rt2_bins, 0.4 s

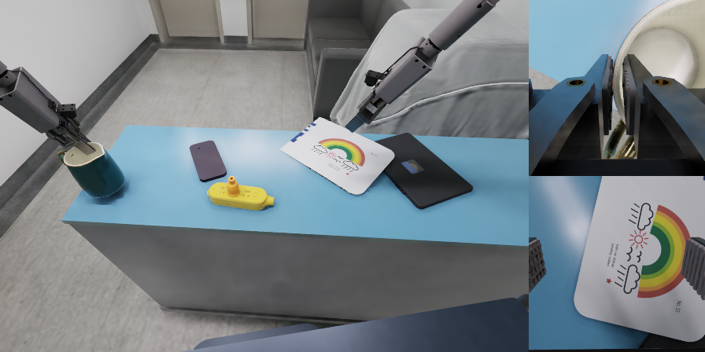R 536 -297 186, 27 33 -90, 77 -64 0, 81. L 598 376 129, 12 -20 -97, -96 -27 -6, 6. Base. Head -8 48. Camera 57 -7 556, 66 -9 -75, -14 -99 -1

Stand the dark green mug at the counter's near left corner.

0 128 128 128 128 128 128 0 109 138 110 127 128 112 255 128 128 128 128 128
